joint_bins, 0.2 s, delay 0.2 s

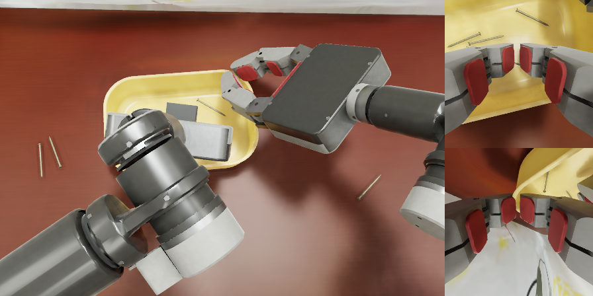R joints -45 114 -144 43 18 -45 7, 633 53 58, 47 52 -71, -74 67 0, 9. L joints -138 -110 147 -59 -17 88 -49, 544 128 21, 29 -8 -95, -21 -98 2, 17. Camera 313 112 769, 27 -5 -96, -6 -100 3

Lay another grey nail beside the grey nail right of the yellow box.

128 128 128 128 128 128 128 22 129 131 127 124 126 127 135 40
